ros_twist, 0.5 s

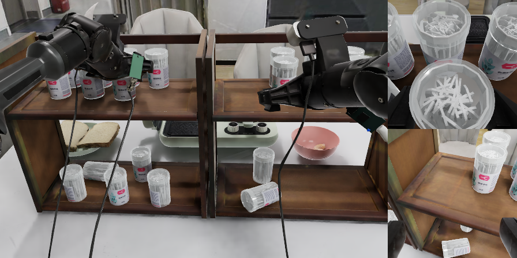R 303 -144 356, 84 31 -44, 35 -94 1, 83. L 463 183 320, 79 0 -62, -2 -100 -2, 49. Camera -249 -31 604, 86 8 -50, 7 -100 -3

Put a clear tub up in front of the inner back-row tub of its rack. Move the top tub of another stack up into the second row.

right_twist: {linear: {x: 0.000, y: 0.000, z: 0.000}, angular: {x: 0.00, y: 0.00, z: 0.00}}
right_gripper: {position: 0.084}
left_twist: {linear: {x: -0.003, y: 0.000, z: 0.001}, angular: {x: -0.01, y: 0.00, z: 0.00}}
left_gripper: {position: 0.039}
